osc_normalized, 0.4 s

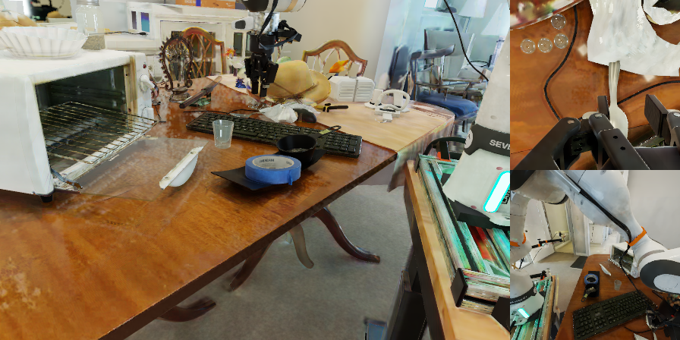R 549 -333 81, -1 1 -100, -80 60 1, 37. Camera 255 670 307, 25 -87 -42, -95 -31 6

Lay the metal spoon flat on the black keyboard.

[0.000, 0.002, -0.181, 0.001, -0.001, 0.012, 0.27]
